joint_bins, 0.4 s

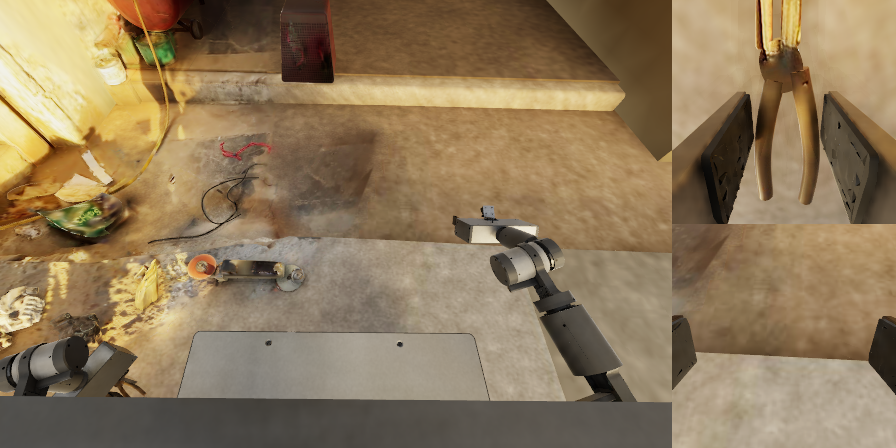R joints 111 -91 73 76 -10 -52 -158, 614 -388 223, 72 0 -70, 0 -100 0, 86. L joints -63 -95 72 -108 -3 81 -43, 206 531 58, 0 1 -100, 89 -46 -1, 32. Torso joints 61. Base. Camera 150 -2 895, 56 0 -83, 1 -100 0

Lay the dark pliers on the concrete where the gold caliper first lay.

128 128 128 128 128 128 128 255 83 129 160 158 149 142 95 0 128 128 128 128
